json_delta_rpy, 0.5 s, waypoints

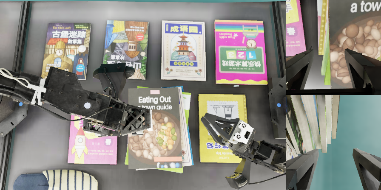R -59 -158 125, 48 88 1, -1 0 100, 44. L -81 55 152, 0 -14 -99, 4 -99 14, 39. Camera -169 0 809, 25 2 -97, 2 -100 -2

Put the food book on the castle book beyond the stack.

{"right": {"position": {"x": 0.1, "y": -0.1, "z": 0.4}, "rotation": {"roll": 0.2, "pitch": 0.1, "yaw": 0.0}, "grip": 0.75}, "left": {"position": {"x": 0.8, "y": -0.9, "z": -11.0}, "rotation": {"roll": -0.3, "pitch": 0.1, "yaw": 0.0}, "grip": 0.63}}
